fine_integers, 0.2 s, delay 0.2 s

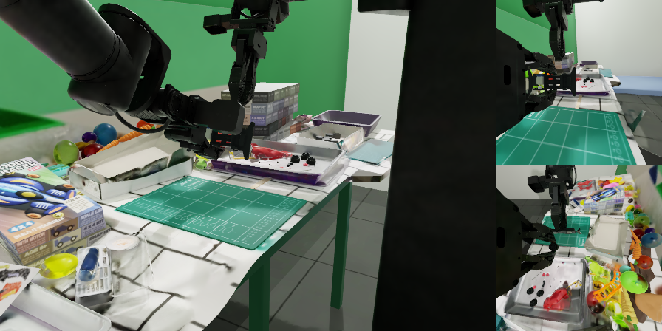R 315 -69 170, -17 37 -91, 39 -83 -41, 23. L 260 17 113, 38 -82 -42, -18 38 -91, 42. Camera -387 486 307, 73 -61 -30, -64 -77 0
31489,-6928,16989,-26618,-5922,1266,2309,26037,1734,11293,-5366,24095,-15396,4160

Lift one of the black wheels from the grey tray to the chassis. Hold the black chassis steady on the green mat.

24092,-2030,16609,-26495,-5998,1241,0,26060,1715,11297,-5357,24094,-15397,0
